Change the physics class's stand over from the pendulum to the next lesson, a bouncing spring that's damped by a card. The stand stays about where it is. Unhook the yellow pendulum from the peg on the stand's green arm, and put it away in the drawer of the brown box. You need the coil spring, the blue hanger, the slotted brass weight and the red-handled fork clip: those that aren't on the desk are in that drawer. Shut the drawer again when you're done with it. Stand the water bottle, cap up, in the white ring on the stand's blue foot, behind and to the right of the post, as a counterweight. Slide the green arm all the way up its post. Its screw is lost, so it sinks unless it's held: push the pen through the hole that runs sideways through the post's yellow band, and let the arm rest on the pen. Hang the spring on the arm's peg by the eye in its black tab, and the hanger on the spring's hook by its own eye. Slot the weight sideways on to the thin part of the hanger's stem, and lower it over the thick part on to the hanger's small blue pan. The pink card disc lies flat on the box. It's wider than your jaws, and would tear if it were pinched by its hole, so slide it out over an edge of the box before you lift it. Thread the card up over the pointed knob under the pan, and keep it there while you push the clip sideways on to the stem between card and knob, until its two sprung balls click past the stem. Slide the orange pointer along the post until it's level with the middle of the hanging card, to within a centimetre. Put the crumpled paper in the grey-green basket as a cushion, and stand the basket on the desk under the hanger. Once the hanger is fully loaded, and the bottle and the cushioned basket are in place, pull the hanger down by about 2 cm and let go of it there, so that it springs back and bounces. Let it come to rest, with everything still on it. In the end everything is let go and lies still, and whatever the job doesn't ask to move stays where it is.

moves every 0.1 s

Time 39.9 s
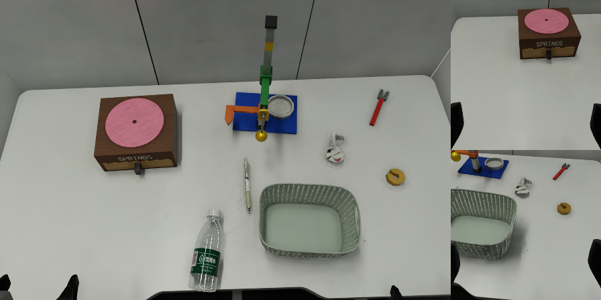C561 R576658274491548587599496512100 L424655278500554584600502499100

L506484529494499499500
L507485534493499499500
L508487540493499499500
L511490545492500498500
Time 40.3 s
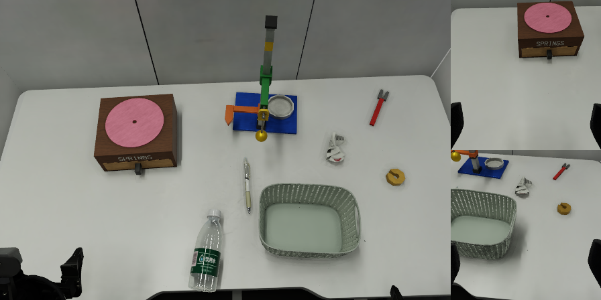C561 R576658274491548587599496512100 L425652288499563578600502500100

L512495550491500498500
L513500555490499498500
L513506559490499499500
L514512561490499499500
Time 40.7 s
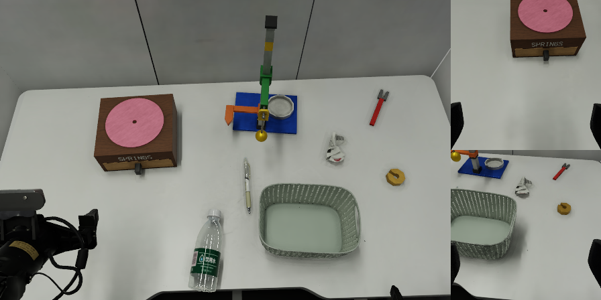C561 R576658274491548587599496512100 L429654305499574568600501501100

L515519561490499499500
L516527561490499499500
L516534560490499499500
L516540558491499499500
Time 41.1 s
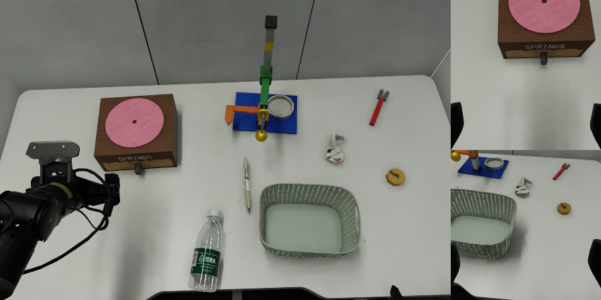C561 R576658274491548587599496512100 L433666324499584555600501502100

L516545554491499499500
L516547550492499499500
L515549545492499499500
L513551539492499499500
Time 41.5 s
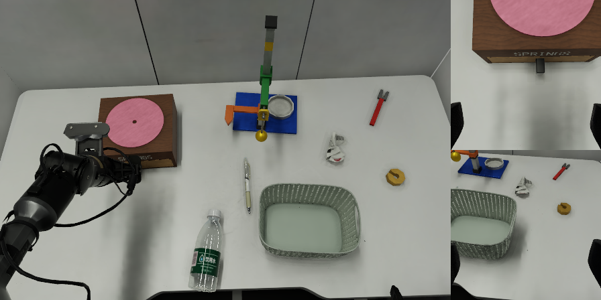C561 R576658274491548587599496512100 L437684338498590543600501503100

L512549533493499500500
L511546528494498500500
L511541523495498499500
L509534519497499499500
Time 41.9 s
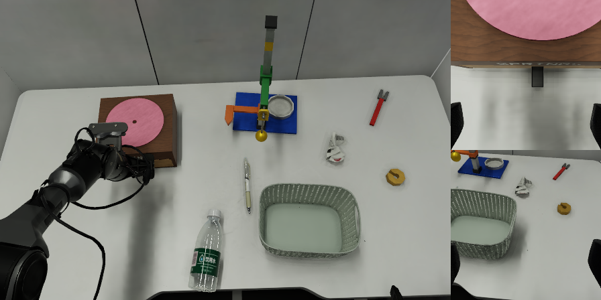C561 R576658274491548587599496512100 L439700345497594535600501505100

L507526515498500499500
L506515511
L505506508
L504501506
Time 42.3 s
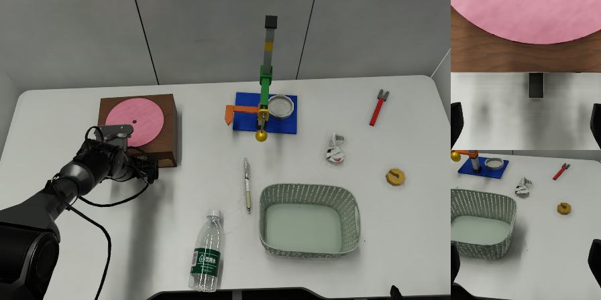C561 R576658274491548587599496512100 L439706347497595532600501504100

L504499506
L504499506
L504499505
L504499505
L504499505
L504499505
L504499505
L504499505
L503499504
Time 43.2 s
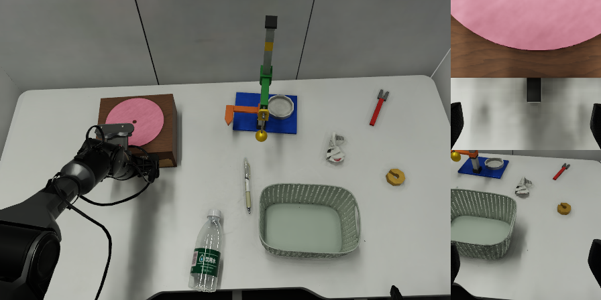C561 R576658274491548587599496512100 L440705348498594533600501504100

L502499502
hold
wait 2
L503508505
L504515510501499500500
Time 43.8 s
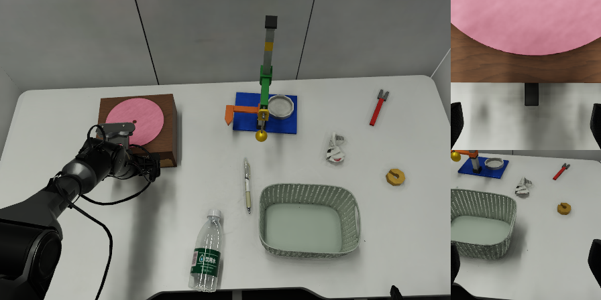C561 R576658274491548587599496512100 L441707350498594534600500505100

L504519511
L502518510502500500500
L500514508
L500511507
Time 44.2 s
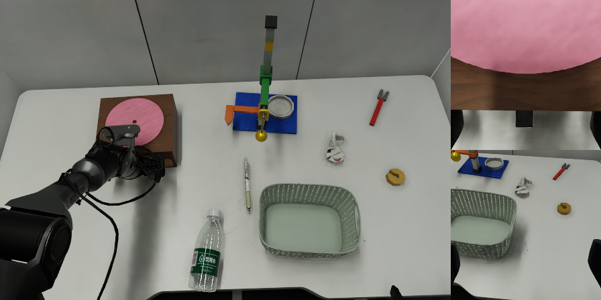C561 R576658274491548587599496512100 L442713352498594535600500505100

L499507504
L498503502
L498500501500500501492
L498499501500500501492
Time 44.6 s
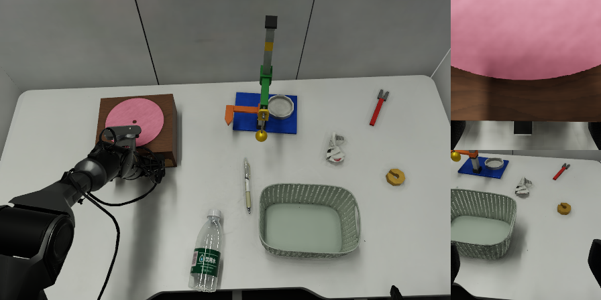C561 R576658274491548587599496512100 L442714353498594535600500506095

L498500501500500501485
L498500500500501501485
L498500500500501501485
L498500500500501501485
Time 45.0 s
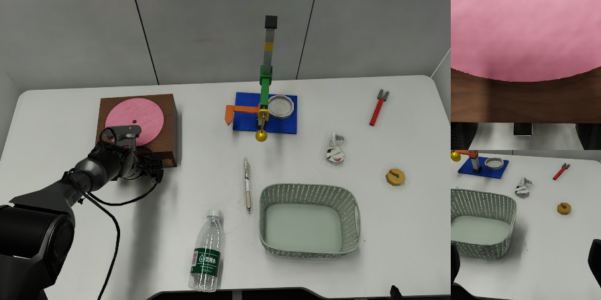C561 R576658274491548587599496512100 L442714353498594535600500506073

L498500500500501501485
L498500500500501501485
L498500500500500501485
L498500500500500500485
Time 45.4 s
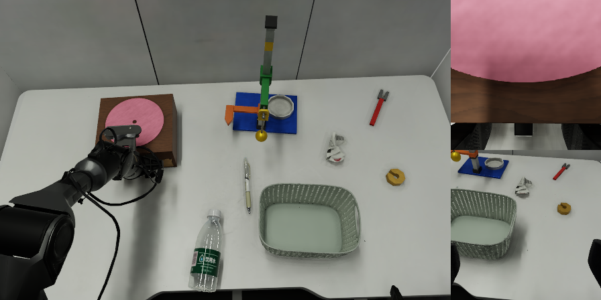C561 R576658274491548587599496512100 L442714353498594535600500505050

L499500500500500500485
L499500500500500500485
L499500500500500500485
L499500500500499500485
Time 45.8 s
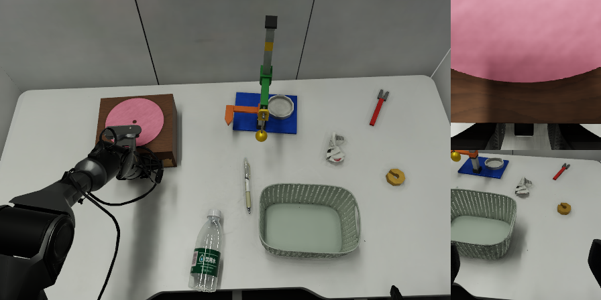C561 R576658274491548587599496512100 L442714353498594535600500505028

L499500500500499500485
L499500500500500500485
L499500500500500500488
L500500500500500500491
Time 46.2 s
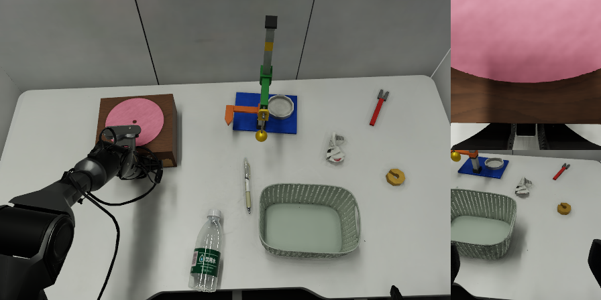C561 R576658274491548587599496512100 L441714353498594535600501505014

L500500500500500499495
L500500500500500499495
L500501487500500500495
L501501473
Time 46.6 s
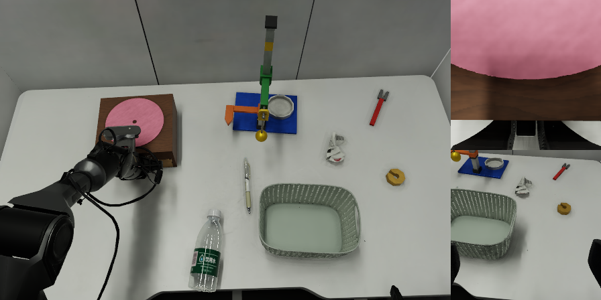C561 R576658274491548587599496512100 L441714352498593535600500505014

L502503461
L502503455
L502503453
L502503452499500500490
